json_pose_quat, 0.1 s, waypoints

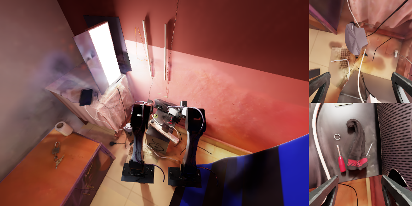R 461 -108 463, 33 29 -90, 89 -41 19, 63. L 389 213 491, 2 53 -85, 100 -6 -2, 90. Camera -118 50 1394, 62 3 -79, 7 -100 2
{"right": {"position": [0.461, -0.108, 0.463], "rotation": [0.029, -0.810, -0.543, -0.220], "gripper": 0.063}, "left": {"position": [0.389, 0.213, 0.491], "rotation": [0.196, -0.701, -0.656, -0.197], "gripper": 0.090}}

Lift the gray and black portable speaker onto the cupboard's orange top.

{"right": {"position": [0.463, -0.100, 0.465], "rotation": [0.041, -0.800, -0.553, -0.229], "gripper": 0.062}, "left": {"position": [0.389, 0.231, 0.454], "rotation": [0.232, -0.639, -0.707, -0.196]}}
